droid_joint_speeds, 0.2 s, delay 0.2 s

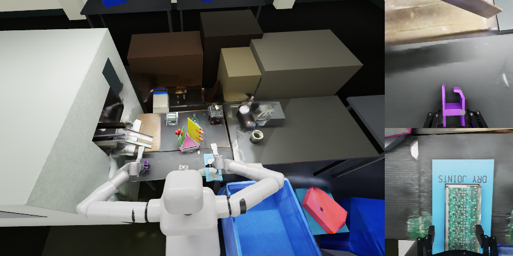R joints 60 64 -83 -127 136 22 -68, 330 -190 67, 28 7 -96, 3 -100 -7, 69. L joints -40 81 67 -114 -107 36 35, 383 331 23, 41 -4 -91, -9 -100 1, 33. Camera -110 -30 1330, 53 -2 -85, -6 -100 -2

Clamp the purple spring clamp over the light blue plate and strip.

[-0.25, 0.42, 0.00, -0.07, -0.34, -0.02, 1.38, 0.00, 0.15, -0.01, 0.04, -0.26, -0.12, -0.70, -0.34, 1.00]
